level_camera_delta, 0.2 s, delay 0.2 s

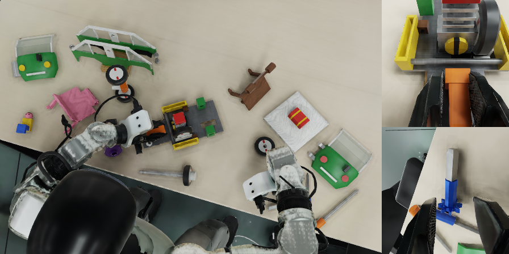R 226 898 104, 25 90 -35, -15 39 91, 36. L -74 901 277, 83 50 26, 29 1 -96, 22. Camera 928, 0 95 30, 100 0 0

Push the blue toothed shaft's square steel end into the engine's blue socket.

R505511495500501499499 L500500500500500500478
